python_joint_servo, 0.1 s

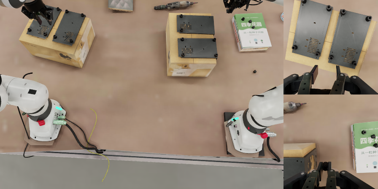R joints 7 7 4 -119 2 126 9, 558 -411 227, 1 3 -100, 4 -100 -3, 16. L joints -9 -30 5 -148 3 118 -6, 378 509 294, 0 0 -100, 2 -100 0, 44. Camera -278 22 1205, 33 1 -94, 5 -100 1
right.servo_j([0.121, 0.118, 0.065, -2.073, 0.033, 2.205, 0.149])
right.gripper.move(0.016)
left.servo_j([-0.158, -0.516, 0.086, -2.580, 0.057, 2.057, -0.111])
left.gripper.move(0.044)

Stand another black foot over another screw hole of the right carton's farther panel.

right.servo_j([0.170, 0.140, 0.095, -2.027, -0.004, 2.158, 0.276])
right.gripper.move(0.000)
